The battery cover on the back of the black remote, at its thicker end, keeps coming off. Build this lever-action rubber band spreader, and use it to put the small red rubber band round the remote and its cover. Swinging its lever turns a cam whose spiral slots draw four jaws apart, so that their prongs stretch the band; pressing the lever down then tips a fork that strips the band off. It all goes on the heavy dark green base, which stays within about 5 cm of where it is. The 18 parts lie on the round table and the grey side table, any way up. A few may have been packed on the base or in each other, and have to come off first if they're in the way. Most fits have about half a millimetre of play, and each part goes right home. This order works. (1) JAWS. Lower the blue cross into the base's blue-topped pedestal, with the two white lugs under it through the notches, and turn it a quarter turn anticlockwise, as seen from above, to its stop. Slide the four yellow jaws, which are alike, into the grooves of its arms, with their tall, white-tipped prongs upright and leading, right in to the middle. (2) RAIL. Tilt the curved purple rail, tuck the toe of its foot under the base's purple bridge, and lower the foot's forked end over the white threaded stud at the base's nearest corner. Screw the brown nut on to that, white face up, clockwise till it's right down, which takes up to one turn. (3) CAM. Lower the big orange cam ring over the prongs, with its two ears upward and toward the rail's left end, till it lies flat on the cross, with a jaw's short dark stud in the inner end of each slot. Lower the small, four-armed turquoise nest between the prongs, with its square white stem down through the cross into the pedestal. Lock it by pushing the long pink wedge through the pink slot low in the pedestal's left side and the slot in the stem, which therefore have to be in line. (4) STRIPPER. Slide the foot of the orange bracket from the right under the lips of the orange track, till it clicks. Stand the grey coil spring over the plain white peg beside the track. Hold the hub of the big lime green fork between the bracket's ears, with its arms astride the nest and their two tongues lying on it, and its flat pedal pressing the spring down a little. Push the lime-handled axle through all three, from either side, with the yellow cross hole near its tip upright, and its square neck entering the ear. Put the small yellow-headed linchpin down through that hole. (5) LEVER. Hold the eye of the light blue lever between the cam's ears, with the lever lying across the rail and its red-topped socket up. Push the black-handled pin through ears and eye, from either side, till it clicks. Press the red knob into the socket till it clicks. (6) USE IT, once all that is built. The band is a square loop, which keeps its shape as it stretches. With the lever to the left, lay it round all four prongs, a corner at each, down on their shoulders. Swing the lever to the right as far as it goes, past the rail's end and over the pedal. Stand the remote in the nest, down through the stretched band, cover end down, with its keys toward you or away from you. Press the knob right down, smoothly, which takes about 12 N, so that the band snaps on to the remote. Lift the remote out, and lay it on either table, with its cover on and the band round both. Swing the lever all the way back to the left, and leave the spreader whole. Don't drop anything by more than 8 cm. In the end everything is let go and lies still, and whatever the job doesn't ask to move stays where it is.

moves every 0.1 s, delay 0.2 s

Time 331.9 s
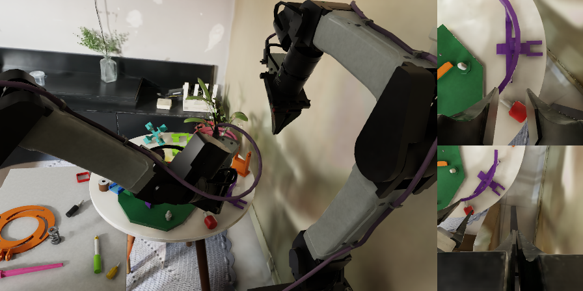C533 R542583398492591541598499520001 L513625385542553574586502449034

L504488507503498498500
L502487507503498498500
L502486508503498498500
L502486508503498498500
L502486508503498498500
L501488507502498498500
